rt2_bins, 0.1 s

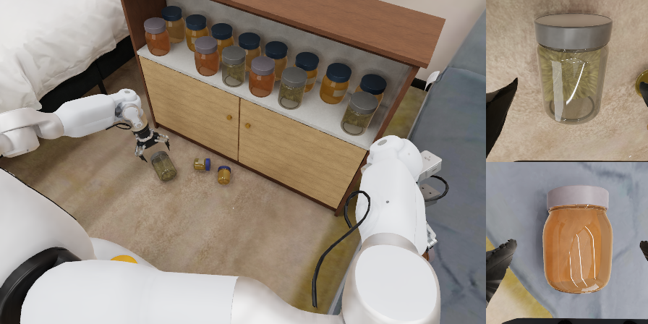R 526 -621 421, 11 -46 -88, -55 -77 33, 101. L 563 287 95, 9 -21 -97, 86 -48 18, 100. Camera 6 -415 1171, 53 29 -80, 51 -86 3

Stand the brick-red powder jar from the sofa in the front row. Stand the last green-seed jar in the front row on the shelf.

0 127 127 122 128 128 128 1 128 126 123 128 128 128 1
